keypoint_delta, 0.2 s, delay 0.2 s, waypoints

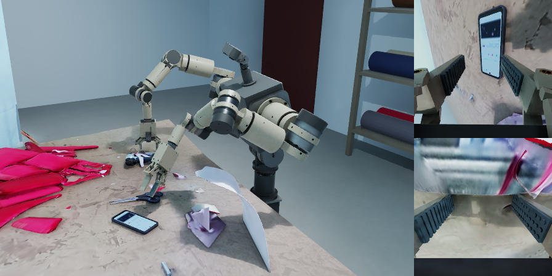R -300 803 1980, -2 99 15, -99 0 -15, 73. L -219 702 1356, -43 70 -56, 43 71 56, 49. Base. Head -8 58. Camera 808, 0 34 94, 100 0 0

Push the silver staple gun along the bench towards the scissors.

R503500491494500504504500501 L499499499503501502502503501 B500500500 E501500
